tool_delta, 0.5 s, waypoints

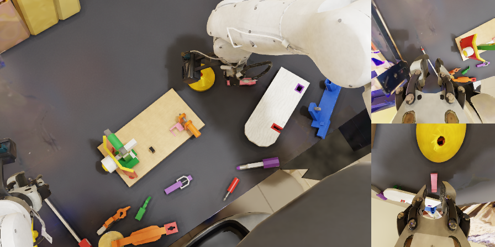R 124 955 388, 11 99 0, 1 0 100, 32. L -311 824 101, -12 87 48, 97 0 24, 15. Camera 1001, 0 96 27, 100 0 0

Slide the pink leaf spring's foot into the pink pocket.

R498501532500500500499 L500500500500500500501
